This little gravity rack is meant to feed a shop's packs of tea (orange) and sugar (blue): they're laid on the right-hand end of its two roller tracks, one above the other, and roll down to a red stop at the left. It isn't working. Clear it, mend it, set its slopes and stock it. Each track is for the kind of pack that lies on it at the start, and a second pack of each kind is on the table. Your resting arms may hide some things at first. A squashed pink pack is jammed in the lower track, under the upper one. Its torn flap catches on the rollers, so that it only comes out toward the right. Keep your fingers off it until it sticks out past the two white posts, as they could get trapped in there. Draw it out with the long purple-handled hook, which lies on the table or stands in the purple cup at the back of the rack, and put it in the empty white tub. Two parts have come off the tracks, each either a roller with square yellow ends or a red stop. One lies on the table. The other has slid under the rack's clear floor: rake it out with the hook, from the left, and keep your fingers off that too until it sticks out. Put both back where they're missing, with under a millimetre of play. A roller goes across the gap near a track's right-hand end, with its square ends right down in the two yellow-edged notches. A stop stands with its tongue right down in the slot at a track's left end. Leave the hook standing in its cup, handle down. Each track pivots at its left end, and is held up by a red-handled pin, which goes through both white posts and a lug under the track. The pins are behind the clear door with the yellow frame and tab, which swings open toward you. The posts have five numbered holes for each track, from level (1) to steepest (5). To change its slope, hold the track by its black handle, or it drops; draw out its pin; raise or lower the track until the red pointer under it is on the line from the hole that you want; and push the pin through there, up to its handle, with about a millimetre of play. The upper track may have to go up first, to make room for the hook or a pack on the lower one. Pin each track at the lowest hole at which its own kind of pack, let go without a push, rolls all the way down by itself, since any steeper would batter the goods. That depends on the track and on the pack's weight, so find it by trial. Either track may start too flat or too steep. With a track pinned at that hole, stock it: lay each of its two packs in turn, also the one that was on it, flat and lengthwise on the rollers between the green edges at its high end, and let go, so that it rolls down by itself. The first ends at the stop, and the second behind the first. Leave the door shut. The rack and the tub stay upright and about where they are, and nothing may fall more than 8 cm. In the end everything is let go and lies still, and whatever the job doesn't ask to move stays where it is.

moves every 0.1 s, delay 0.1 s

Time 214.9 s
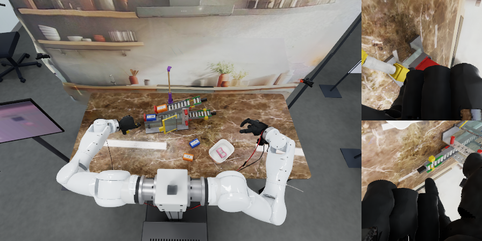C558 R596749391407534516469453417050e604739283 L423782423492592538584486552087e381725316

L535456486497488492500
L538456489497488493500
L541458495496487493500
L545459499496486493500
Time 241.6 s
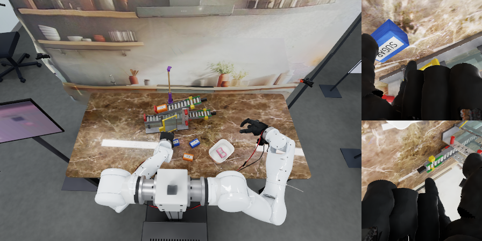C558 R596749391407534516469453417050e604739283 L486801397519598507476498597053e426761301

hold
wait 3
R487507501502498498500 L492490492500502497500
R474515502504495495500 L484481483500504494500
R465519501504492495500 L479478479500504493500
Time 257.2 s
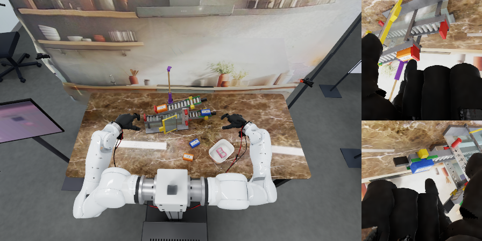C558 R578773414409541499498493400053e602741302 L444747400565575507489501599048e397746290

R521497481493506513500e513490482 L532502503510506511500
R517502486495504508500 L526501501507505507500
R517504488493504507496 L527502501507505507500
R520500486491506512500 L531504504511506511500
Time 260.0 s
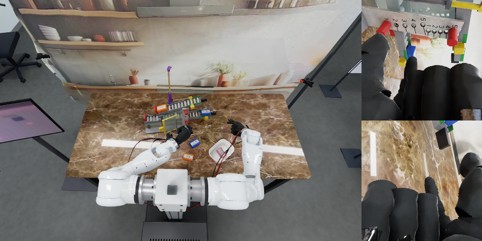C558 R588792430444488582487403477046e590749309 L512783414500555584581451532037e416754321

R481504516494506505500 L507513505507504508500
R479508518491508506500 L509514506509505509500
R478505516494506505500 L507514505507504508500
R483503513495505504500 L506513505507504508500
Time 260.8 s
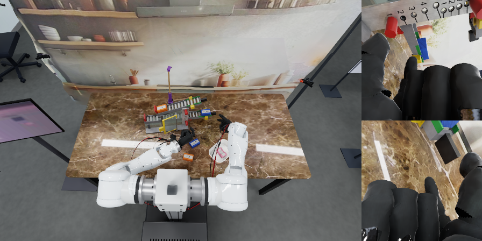C558 R573797442459498591497400497046e575752322 L517794418500535594593466512037e423753328

R494501504499502502500e501498503 L504507503505503505500
R495502503499501501500e503497503 L503508503504502504500e503495512
R497503503498501499500 L503507503503502504500e502494513
R495502503 L504506503504503505500
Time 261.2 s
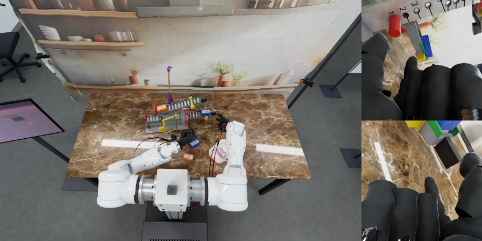C558 R571798443462499592499400499046e574752324 L518797419501529596595471507037e426752331

R494501504498501502500 L503505503504503504500
R496501503 L502505502503502503500
R498499502 L501502501
Re505499499 Le499496506
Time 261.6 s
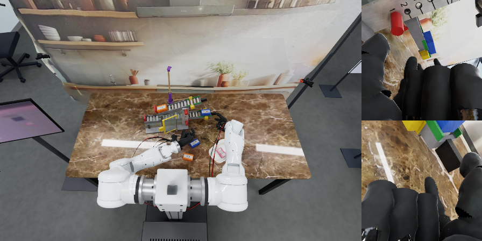C558 R570798444463500593501400500046e573751325 L518799420503525597597474504037e427751333

Re505499499 Le499496506
hold
hold
hold
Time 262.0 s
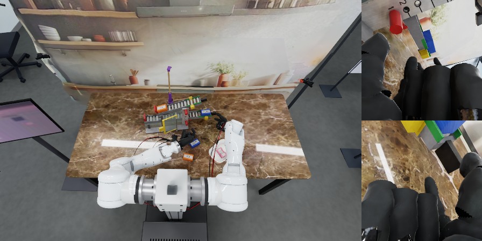C558 R569798444463500593501400500046e574751326 L519799420503525597597474503037e427751334

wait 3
R497499507
R494499512
R491497513
R493499507
R495499506
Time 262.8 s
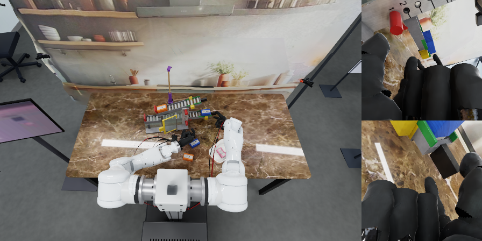C558 R568798448463500593501400500046e573749329 L519799420503525597597474503037e427751335

R495500507
R494498508
R494499507e503495507
R494499507e504494506
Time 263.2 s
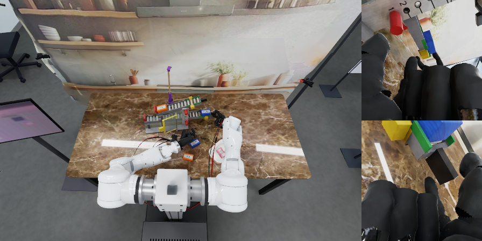C558 R566797451463499593501400500046e572748332 L519799420503525597597474503037e427751335

R496500506
R497499504
R498499502500500500460
R498500500500500500460
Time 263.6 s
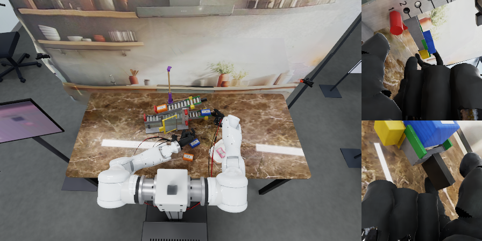C558 R566798453463500593500400500023e573746333 L519799420503525597597474503037e427751335

R497500500500500501481
R497499500500500501481
R497499500500500501481
R497499500
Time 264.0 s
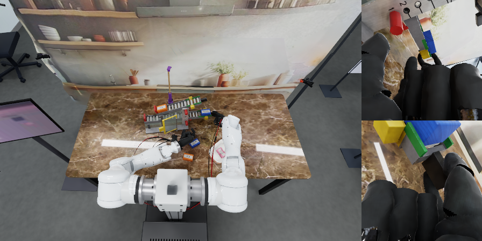C558 R566798453463500593500400500023e573747333 L519799420503525597597474503037e427751335

R497499500
R497499500
R497499500
R498500500
R498500500
R498500500
R498500500
R498500500
R498500500
R498499500
R498499500
R498500500
R499499496
R501499491500502500490
R502500488
R503501488500503500490
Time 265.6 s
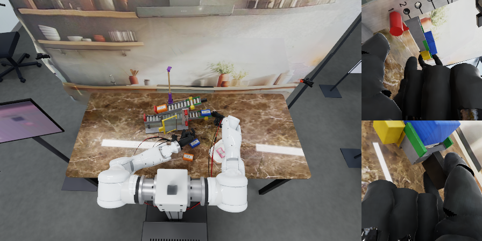C558 R566797450465500594500400500023e573749330 L519799420503525597597474503037e427751335

R504502489
R505503490499502500490e506505489
R505503491
R506503492500502498490
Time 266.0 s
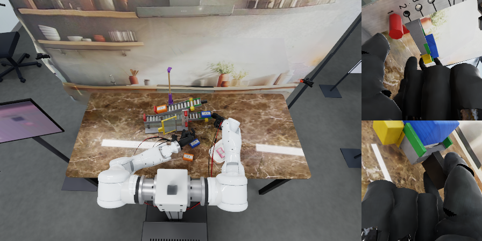C558 R566797447468499595502400500023e573751325 L519799420503525597597474503037e427751335

R506503492
R507503491499502499490
R507503494
R506503497e508499496
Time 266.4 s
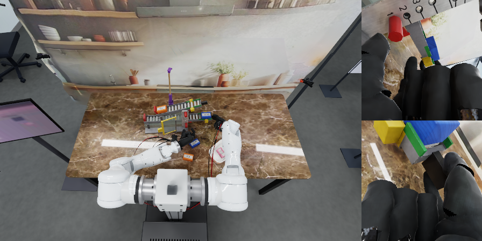C558 R566797444469499595502400500023e573752323 L519799420503525597597474503037e427751335

R506502498e508499498
R506502498
R506502499
R506502499
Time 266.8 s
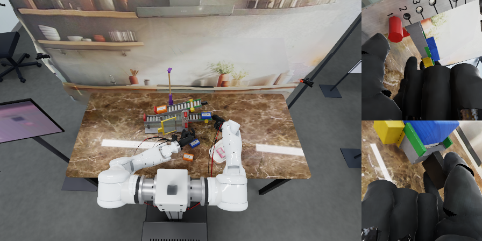C558 R566797444469500595502400500023e574752322 L519799420503525597597474503037e427751335

R506502499
R506502499
R506502499
R506502499
R505502499
R505502499
R505502499
R505502500
R503502500 L497501507
R502502500 L494502512
R501502500 L494502513500499500500
R500502500 L497501509
L500501507
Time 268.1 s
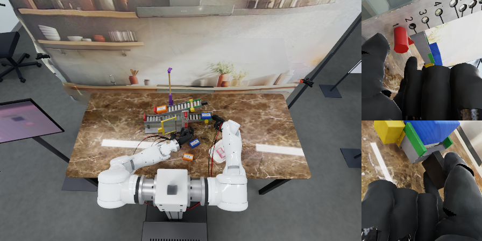C558 R566797444470500595501400501023e575752322 L516800424503525597597474504037e428750336

Re507498499 L501501508
Re509497499 L501501508e505495509
L500500508e505495509
L501501507
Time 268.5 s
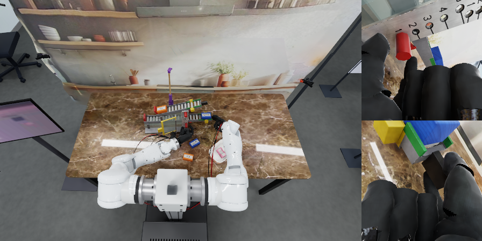C558 R566797444470500595501400500023e576752322 L516801427502525597596474504037e430749338

L502501506
L502501503500500500464
L501499501500500500464
L501499500500500499489
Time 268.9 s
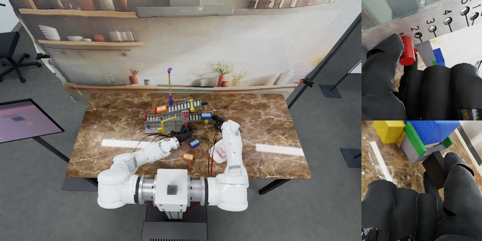C558 R566797444470500595501400501023e576752322 L516801428502525597597474504015e431749339

L501499500500500499489
L501499500500500500489
L502499500
hold
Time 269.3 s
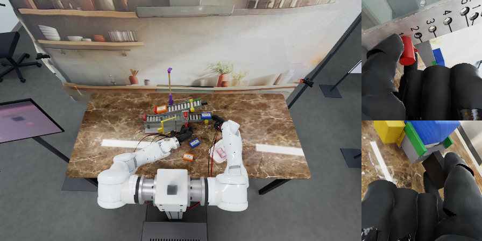C558 R566797444470500595501400501023e576752322 L516801428502525597597474504015e430749339

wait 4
R500499500
hold
hold
hold
L502499486
L503499471
L504499466
R500498501e507498499 L504500470
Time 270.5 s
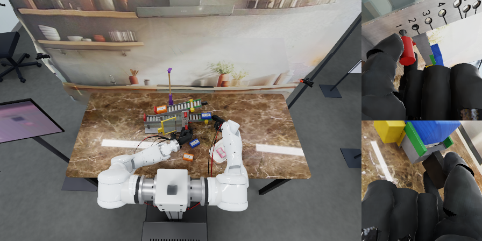C558 R566798444470501595501400501023e577752322 L517801421501525597597475505015e427750336

R500498501e508497499 L504501475
R500498501 L503502483
R500498501 L501503487e495497502
R500498501 L500503487e494496504
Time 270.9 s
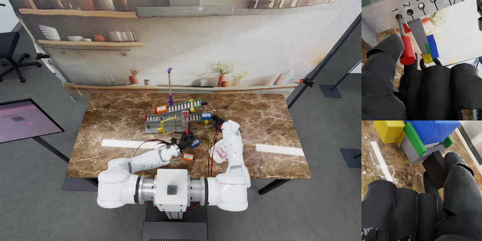C558 R566797444470501595501400501023e578751322 L518800414502525597596473505015e424750334

L500503488
L499503490
Re507497500 L499502491
Re508496500 L499503491
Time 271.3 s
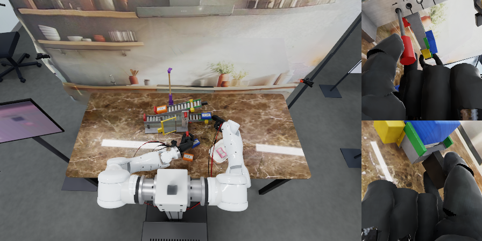C558 R566797444470501595501400501023e579751322 L518800410502525597596474504015e422750334

L498504491
L498504492e496497503
L498504495e497496505
L498502498
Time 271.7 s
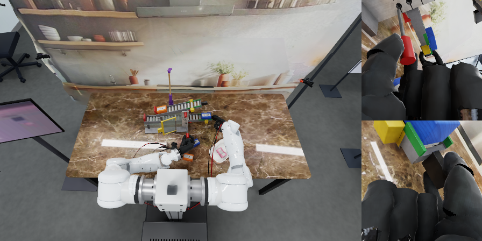C558 R566797444470501595501400501023e580750322 L518800407503525597596474504015e421749334

L497501500
L497502500
L497502501
L497503501
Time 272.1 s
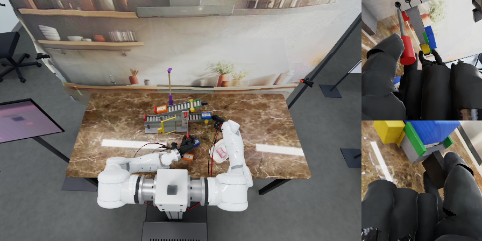C558 R566797444470501595501400501023e580750322 L518800407503525597596474504015e421749335

L497503500
L497503500
L497502500
L497502500
L497502500
L497503500
L497503500
L498502500
L498502500
R500491500501501498490 L497498501501501500490
R499483500501501495490 L496493501503502500490
R499479500501500495490 L495490501504502501490
R499479499500500496490 L496490501503502501490
R499487499 L497495501
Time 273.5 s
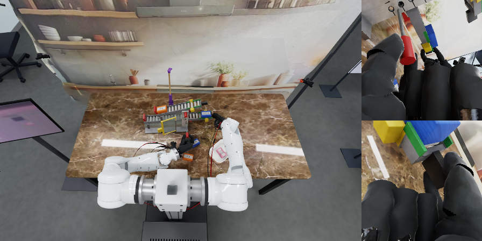C558 R566790444470502595493400500023e581750321 L517796407505521598596474500015e419748336

R500495500e505498500 L498499500e498496505
Re506497500 L499501499e499497505
hold
L498501500
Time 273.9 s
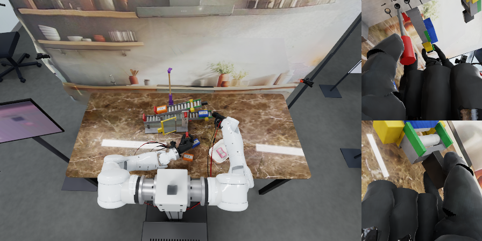C558 R566788444470502596493400500022e581750321 L517796407506520598597474500015e418747337

L498501500
L498501501
L498501501
L498502500
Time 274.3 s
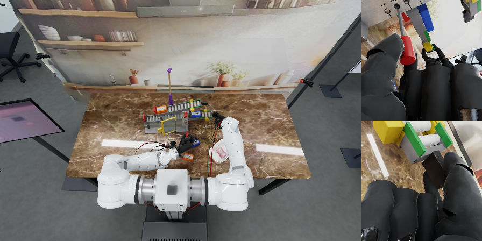C558 R566788444470502596493400500022e582750321 L517796407506520598597474500015e418747337

L498502500
L498502500
L498502500
L498502500
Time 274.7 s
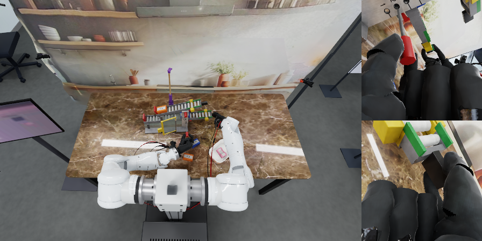C558 R566788444470502596493400500022e582750321 L517796407506520598597474500015e418747337

L498502500
hold
hold
hold
